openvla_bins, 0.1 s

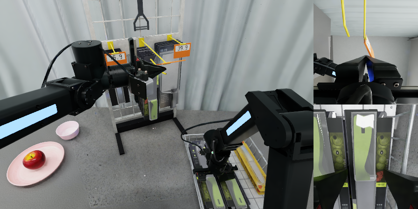R 226 313 665, 2 81 59, -100 4 -3, 67. L 14 -98 449, 93 -21 29, 0 -81 -58, 0. Camera 709, -1 -80 -60

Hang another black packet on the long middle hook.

128 130 129 128 128 128 199 128 128 128 128 128 128 0
